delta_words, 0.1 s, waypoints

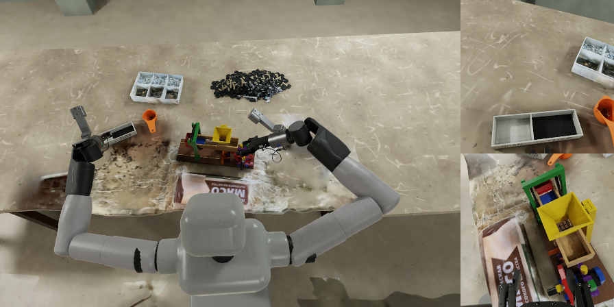R 42 949 544, -75 65 13, 40 29 87, 63. L -580 1010 651, -21 70 69, 92 -9 38, 12. Camera 1145, -1 88 48, 100 1 0

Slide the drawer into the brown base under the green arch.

R down 1 tipaway 0 open 1 L left 82 down 64 near 10 tipnear 3 ccw 4 tipleft 4 close 1
